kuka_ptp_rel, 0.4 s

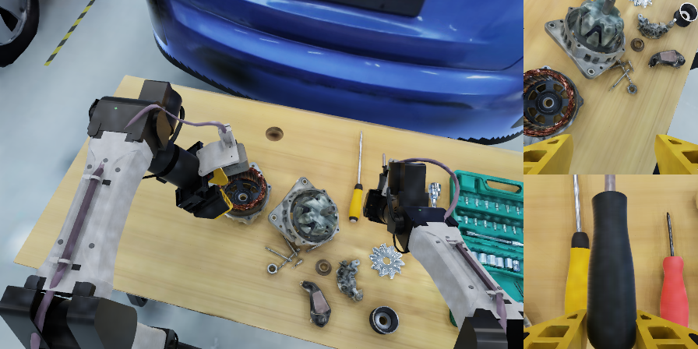R joints 13 102 66 -22 5 11, 428 -142 91, 53 5 -85, 2 -100 -4, 25. L joints 8 91 93 -89 36 67, 291 174 257, 12 -58 -81, -88 -45 18, 53. Camera 47 37 824, 46 12 -88, 26 -97 0

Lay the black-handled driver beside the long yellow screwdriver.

R: PTP_REL {A1 -0.02, A2 -0.04, A3 -0.20, A4 0.25, A5 -0.06, A6 0.05}
R: GRIP(0.0)
L: GRIP(52.6)
